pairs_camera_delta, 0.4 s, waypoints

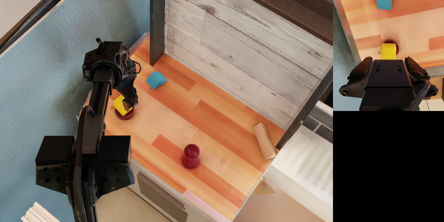R -92 -33 842, -1 39 92, 67 69 -28, 55. Camera 842, 0 -41 -91

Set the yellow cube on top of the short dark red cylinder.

position x=+0 y=+1 z=-2 rotation rx=-0.7 ry=+0.5 rz=-0.1 grip=+1
